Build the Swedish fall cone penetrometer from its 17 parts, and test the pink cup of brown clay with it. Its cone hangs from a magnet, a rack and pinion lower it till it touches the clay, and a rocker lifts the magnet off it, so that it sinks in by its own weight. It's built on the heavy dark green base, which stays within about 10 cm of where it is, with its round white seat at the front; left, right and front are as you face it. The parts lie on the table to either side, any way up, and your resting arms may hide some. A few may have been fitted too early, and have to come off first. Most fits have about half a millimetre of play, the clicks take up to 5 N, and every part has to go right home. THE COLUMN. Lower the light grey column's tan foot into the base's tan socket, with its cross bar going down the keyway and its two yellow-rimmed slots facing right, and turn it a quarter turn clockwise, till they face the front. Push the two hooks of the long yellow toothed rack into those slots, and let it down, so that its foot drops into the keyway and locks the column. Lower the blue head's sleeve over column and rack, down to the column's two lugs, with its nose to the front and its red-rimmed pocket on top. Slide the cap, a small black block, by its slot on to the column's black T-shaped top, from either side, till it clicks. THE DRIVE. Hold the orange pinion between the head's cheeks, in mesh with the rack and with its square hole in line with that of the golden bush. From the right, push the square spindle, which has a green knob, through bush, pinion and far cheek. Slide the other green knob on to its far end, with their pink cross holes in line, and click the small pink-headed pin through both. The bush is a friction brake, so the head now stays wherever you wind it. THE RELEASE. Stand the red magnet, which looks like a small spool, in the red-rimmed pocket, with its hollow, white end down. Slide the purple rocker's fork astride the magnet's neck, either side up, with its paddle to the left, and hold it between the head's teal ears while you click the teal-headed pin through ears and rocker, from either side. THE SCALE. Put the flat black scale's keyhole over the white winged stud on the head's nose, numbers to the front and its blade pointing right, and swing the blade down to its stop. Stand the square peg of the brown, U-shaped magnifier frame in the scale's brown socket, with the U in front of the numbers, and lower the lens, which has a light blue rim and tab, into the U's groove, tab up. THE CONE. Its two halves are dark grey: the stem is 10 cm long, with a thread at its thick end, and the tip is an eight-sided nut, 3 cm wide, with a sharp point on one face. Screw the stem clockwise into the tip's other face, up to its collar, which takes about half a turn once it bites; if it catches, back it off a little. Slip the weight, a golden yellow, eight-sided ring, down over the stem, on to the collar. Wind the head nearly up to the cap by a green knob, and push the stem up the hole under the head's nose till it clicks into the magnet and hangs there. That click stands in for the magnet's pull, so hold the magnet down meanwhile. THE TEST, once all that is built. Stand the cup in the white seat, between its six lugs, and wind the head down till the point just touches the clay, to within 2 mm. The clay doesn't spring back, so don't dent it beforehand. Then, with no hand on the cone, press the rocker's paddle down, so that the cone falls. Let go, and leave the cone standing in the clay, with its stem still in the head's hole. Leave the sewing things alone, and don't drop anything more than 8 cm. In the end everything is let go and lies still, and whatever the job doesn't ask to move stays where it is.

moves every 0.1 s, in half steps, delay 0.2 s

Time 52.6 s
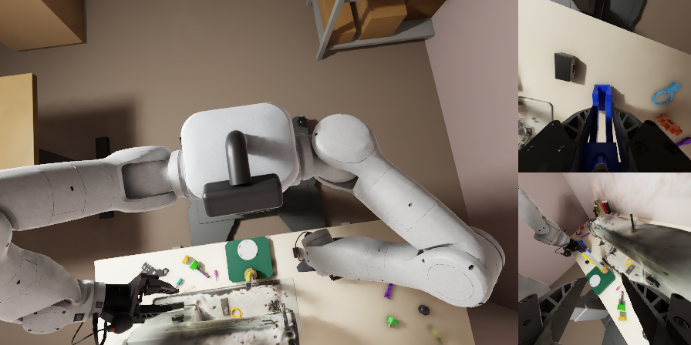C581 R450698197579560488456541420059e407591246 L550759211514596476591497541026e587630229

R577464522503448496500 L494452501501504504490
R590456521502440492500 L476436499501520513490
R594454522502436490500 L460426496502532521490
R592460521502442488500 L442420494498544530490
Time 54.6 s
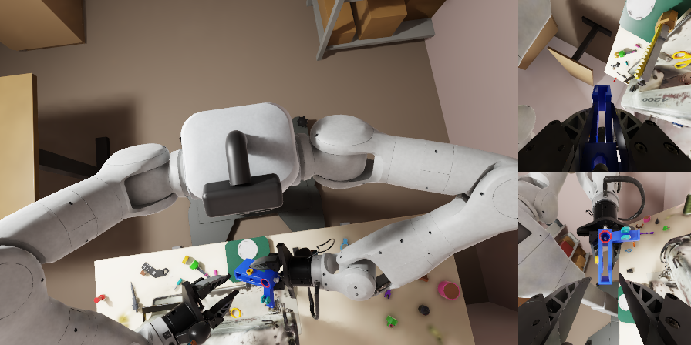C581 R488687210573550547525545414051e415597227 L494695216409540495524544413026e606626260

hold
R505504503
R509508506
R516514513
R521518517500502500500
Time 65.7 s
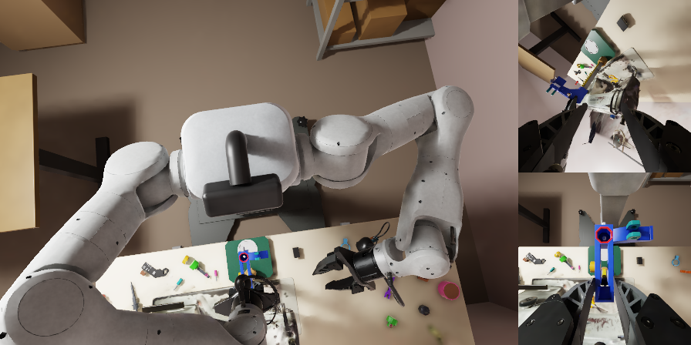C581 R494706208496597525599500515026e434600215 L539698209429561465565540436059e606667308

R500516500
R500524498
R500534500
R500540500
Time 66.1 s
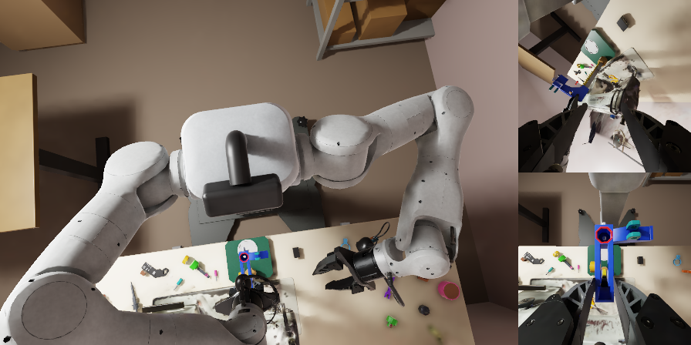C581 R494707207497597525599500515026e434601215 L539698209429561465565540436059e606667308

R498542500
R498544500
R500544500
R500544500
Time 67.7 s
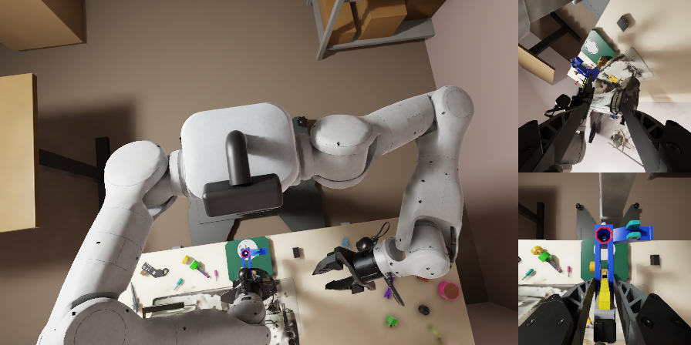C581 R494732207496597525599500515026e440614205 L539698209429561465565540436059e606666308

R500504498
R500504498
R500504498
R500504498
R500504498
R500504498
R500504498
R500504498
R500504498
R500502498500500500518 L498518500509498496482
R500500500500500500518 L498534500518494492482
R500500500500500500515 L494564501534490485489
L491588502545486479500e539408410
R500492498 L489606506551484470500e537384375
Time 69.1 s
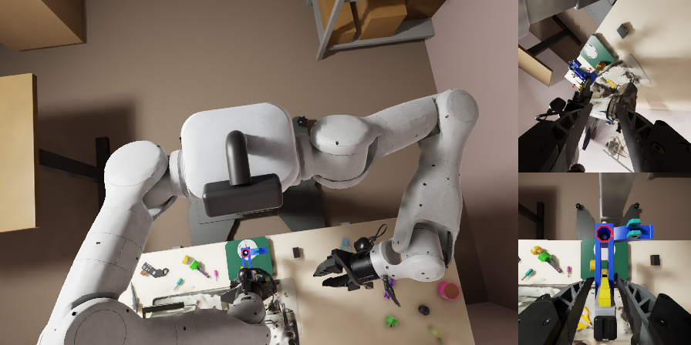C581 R494732207496597525599500515041e440614205 L539703209433567468570543443043e608663303

R501486496 L487622514556482465500
R502470492 L484624517554480464500
R502458488 L489620514551478462500
R504442482 L488610516547476459500e443446316
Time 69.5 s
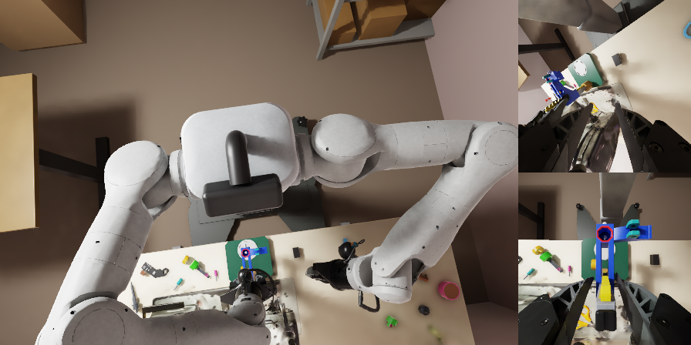C581 R494731207496597525599500515042e440613205 L537723208452586486585543471042e612645279

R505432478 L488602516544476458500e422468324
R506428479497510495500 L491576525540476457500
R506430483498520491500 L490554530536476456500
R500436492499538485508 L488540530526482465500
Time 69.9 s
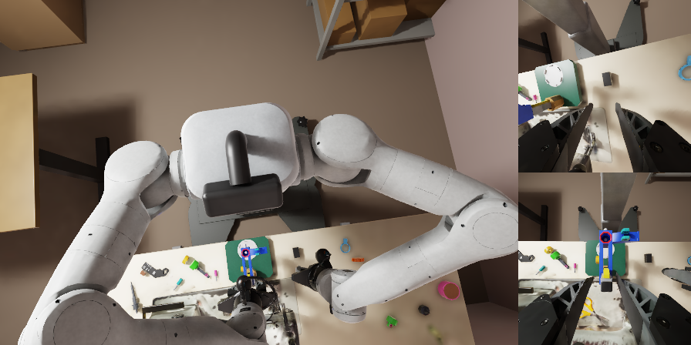C581 R494721205496597526599500515042e438608208 L535742210474596506597526499042e604636247

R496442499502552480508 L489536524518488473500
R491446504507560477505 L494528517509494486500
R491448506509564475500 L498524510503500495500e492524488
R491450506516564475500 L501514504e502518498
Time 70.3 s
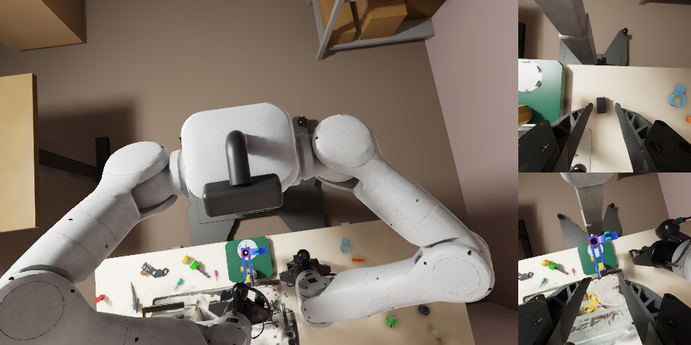C581 R494707203516596525598488483050e423603217 L533752216498597524599498517042e589637228

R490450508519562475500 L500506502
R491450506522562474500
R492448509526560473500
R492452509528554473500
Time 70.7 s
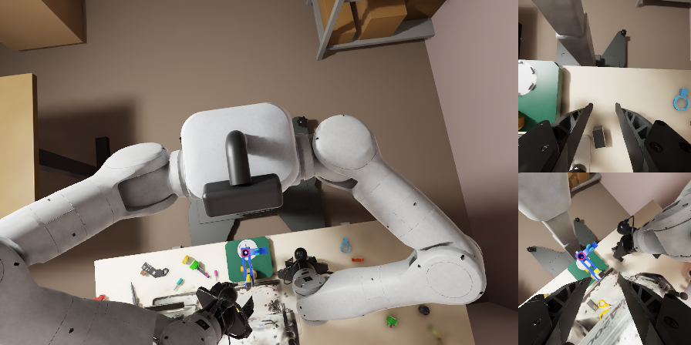C581 R493696204543587522576477439050e404605228 L533754217499597525599496516042e588639227

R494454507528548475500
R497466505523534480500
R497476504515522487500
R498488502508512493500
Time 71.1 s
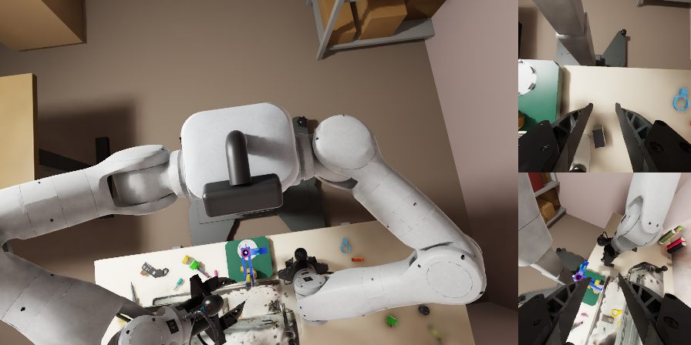C581 R492688205564575518547481414050e389613238 L533754216499597525599496517042e588639227

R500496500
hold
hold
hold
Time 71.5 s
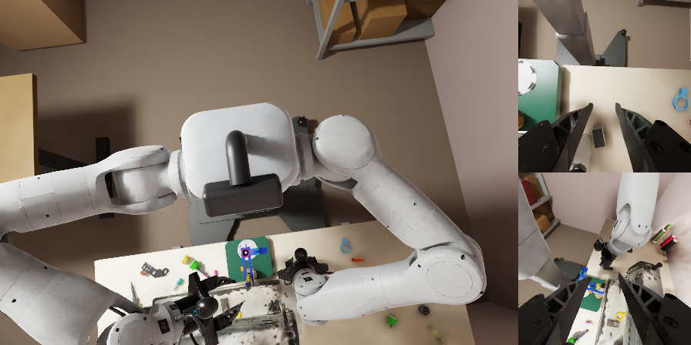C581 R491685206570570516536484408050e384619243 L533754216499597525599496517042e588640227

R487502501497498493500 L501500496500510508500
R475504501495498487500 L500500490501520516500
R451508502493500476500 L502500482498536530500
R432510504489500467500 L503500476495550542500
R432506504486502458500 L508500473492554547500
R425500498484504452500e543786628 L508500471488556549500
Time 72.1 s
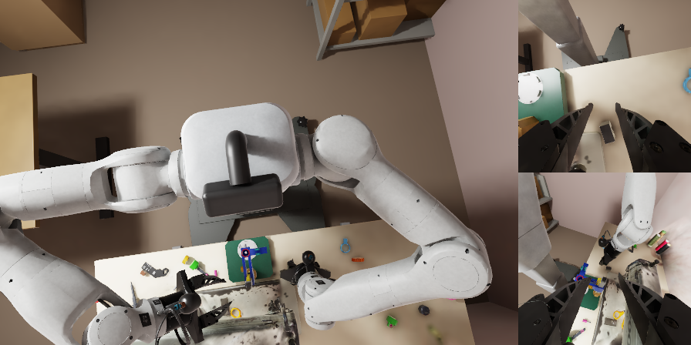C581 R483687206576564514536477410050e378636251 L533754214489596525599513494042e592641230

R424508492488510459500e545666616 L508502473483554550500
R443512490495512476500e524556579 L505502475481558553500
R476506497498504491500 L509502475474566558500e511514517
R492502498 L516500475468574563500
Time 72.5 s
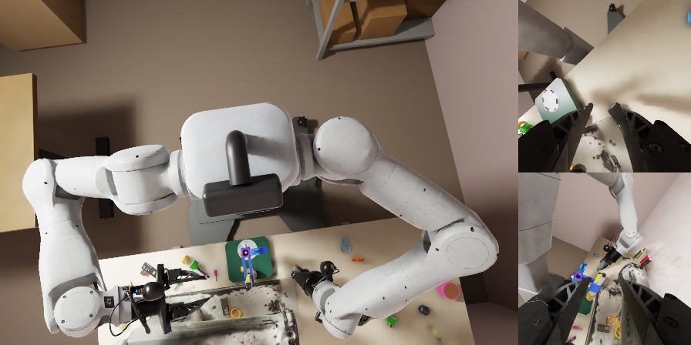C581 R472688207589544509529461413050e379680269 L533754208470592524584538460042e599649238

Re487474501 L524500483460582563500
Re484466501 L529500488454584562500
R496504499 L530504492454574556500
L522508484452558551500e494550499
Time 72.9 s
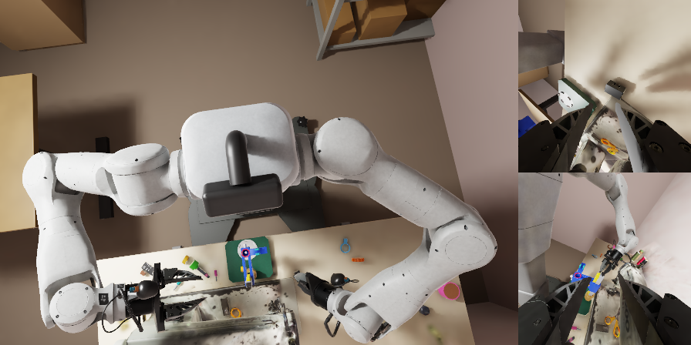C581 R470688207591541507525459413050e379679273 L532753199443580519539547421042e600652240

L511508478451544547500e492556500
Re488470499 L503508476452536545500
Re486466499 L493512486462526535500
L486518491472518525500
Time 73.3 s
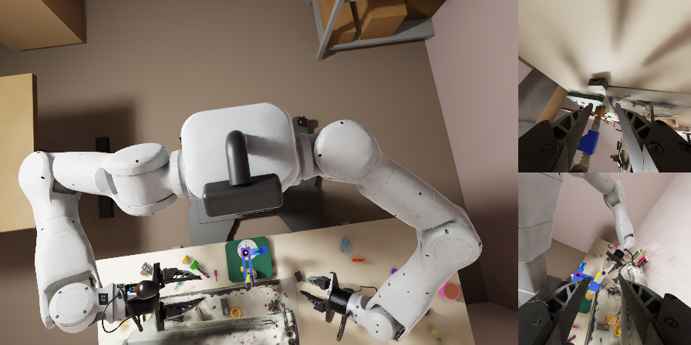C581 R469689206591541507525459413050e378677273 L536752194424562520489517402042e599660240

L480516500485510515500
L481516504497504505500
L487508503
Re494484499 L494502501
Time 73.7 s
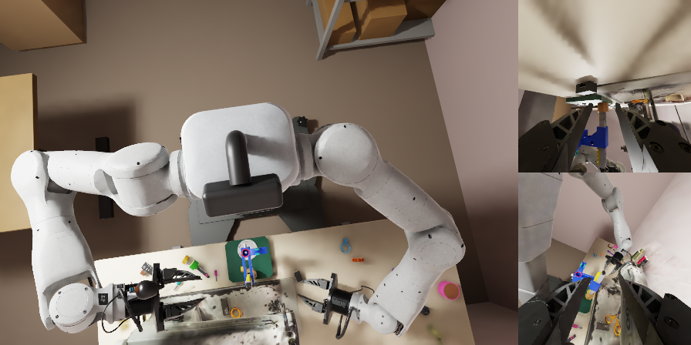C581 R469689207591541507526459412050e377674273 L534755193417553518477497403042e596667238

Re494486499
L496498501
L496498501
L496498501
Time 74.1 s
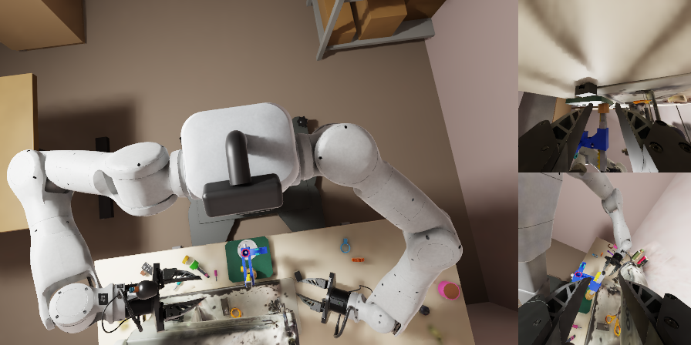C581 R469689207591541507526459412050e376672273 L533756193417552519476497403042e595667238

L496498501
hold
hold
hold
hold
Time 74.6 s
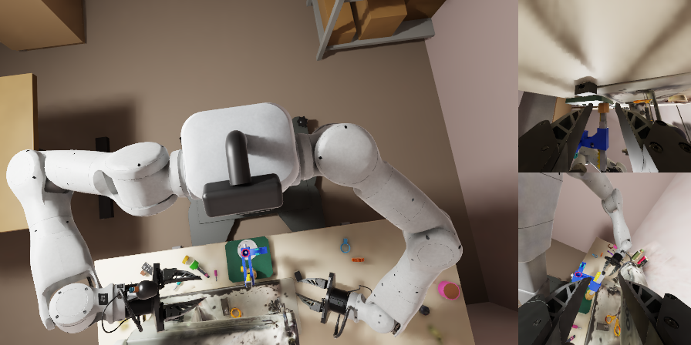C581 R469689206591541507526459412050e376672273 L532755193417552519476497403042e595667238

hold
L502500502506494493500
L504500503511488486500
L507496508522474474500
L504494509528464465500
L504488511529456461500
L504486511531452460500
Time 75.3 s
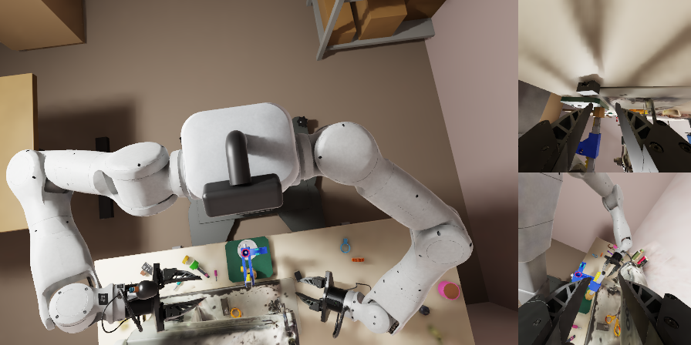C581 R469689206591541507526459412050e376672273 L532756193421559516487510401042e598663239

L501484513528448463500
L500486510524446464500
L499486514522442466500
L498484512519440467500e515508534
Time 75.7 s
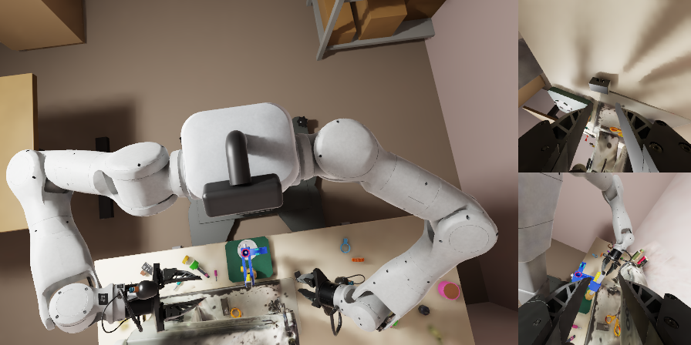C581 R469689206591541507526459412050e376672273 L533755195438578506528530409042e604654245

L497486514514438470500e512516529
L495492515512438472500
L500494520510434471500
L500492520509428469500
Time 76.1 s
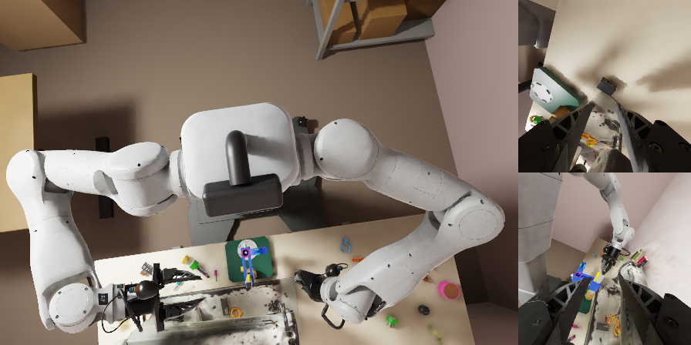C581 R469689206591541507526459412050e376672273 L533752197461592494575528440042e607654251

L499490524506422471500
L498490528504420470500
L498494528499428475500
L491496523492438480500e469540461
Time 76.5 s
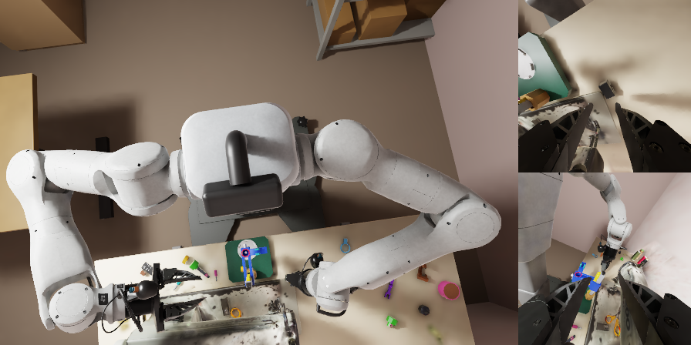C581 R469689206591541507526459412050e376672273 L533751198481597484596515478042e606656249

L495506513493452484500e472540468
L489518512496466491500
L498522502495482495500
L500520498
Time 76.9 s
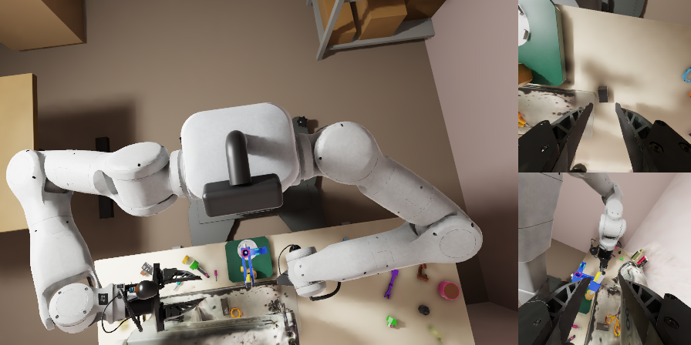C581 R469689206591541507526459412050e376672273 L533750202506597477597500526042e600661242

L506514499
L504506499e497492493
L504504499e497492493
L505502497
